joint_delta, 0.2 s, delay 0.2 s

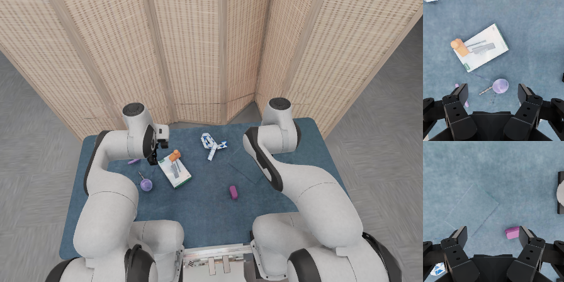R joints 0 -40 4 -153 0 113 54, 330 -232 310, 0 -4 -100, -100 10 0, 72. L joints 0 -39 0 -153 1 116 42, 347 254 315, 4 1 -100, -100 -5 -4, 70. Camera -147 21 1190, 53 -2 -85, -6 -100 -1

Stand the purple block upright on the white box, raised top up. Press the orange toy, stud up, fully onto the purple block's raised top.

R460665635536483496769499 L506630477506486607403499
